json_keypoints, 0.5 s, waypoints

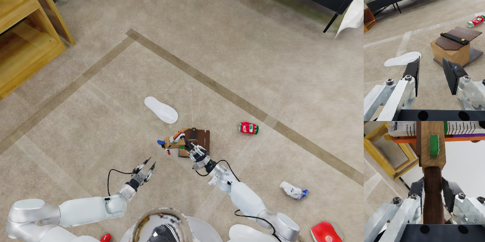R 511 -73 360, 63 72 29, 25 -53 81, 24. L 441 98 274, 81 -50 -30, -58 -76 -29, 32. Camera 80 -30 1531, 43 -2 -90, -1 -100 2
{"right": {"points": [435.0, -159.5, 325.4, 505.4, -61.3, 342.0, 516.1, -84.7, 377.3]}, "left": {"points": [343.6, 158.3, 310.2, 426.2, 78.5, 266.7, 456.1, 118.0, 282.0]}}

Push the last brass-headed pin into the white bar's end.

{"right": {"points": [435.0, -159.5, 325.4, 508.3, -67.6, 351.6, 513.2, -78.3, 367.8]}, "left": {"points": [399.0, 241.4, 203.3, 444.1, 175.4, 110.1, 479.4, 214.2, 114.5]}}
